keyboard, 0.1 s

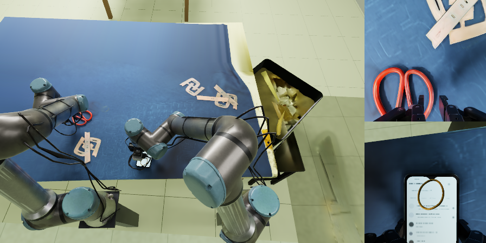R -196 1055 391, 1 100 0, -99 1 12, 78. L -619 1020 576, 0 100 0, -59 0 -81, 26. Camera 1059, 0 87 49, 100 0 0

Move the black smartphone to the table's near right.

R> r7 x40 L> x1
